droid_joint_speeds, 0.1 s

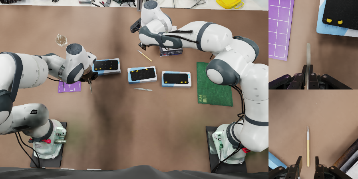R joints 41 46 1 -76 -1 122 -8, 552 -36 105, 0 -1 -100, 75 -66 1, 30. L joints 13 -12 -54 -160 -17 151 -41, 297 313 92, -1 3 -100, 27 -96 -3, 8. Camera -150 25 1118, 36 1 -93, 3 -100 0

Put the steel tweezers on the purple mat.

[0.00, 0.00, 0.00, 0.00, 0.00, 0.00, 0.00, 0.66, 0.02, -0.03, 0.26, -0.11, -0.02, 0.08, 0.41, 1.00]
